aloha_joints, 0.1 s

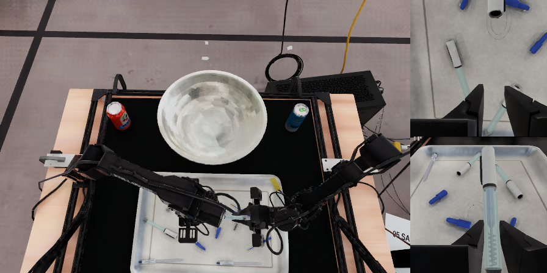R joints 35 99 31 39 32 15, -149 -82 72, 2 91 -41, 100 -1 3, 13. L joints -21 124 117 -81 -2 -21, -150 58 134, 1 -6 -100, -100 0 -1, 17. Camera -307 12 1024, 43 1 -90, 2 -100 0
[-0.367, 2.160, 2.049, -1.407, -0.028, -0.368, 0.21, 0.608, 1.727, 0.537, 0.679, 0.564, 0.257, 0.17]

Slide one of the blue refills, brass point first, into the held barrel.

[-0.367, 2.160, 2.049, -1.407, -0.028, -0.368, 0.23, 0.614, 1.713, 0.524, 0.672, 0.569, 0.264, 0.00]
